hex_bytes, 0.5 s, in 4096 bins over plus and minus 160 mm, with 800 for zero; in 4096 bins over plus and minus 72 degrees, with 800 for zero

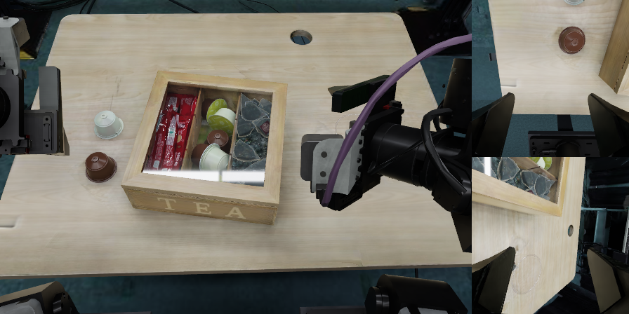R 134 390 290, -65 48 59, -6 -80 59, 86. L -268 405 262, -2 87 49, 100 0 3, 86. Camera 557, 1 85 52, 100 -1 0

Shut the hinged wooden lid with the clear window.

done
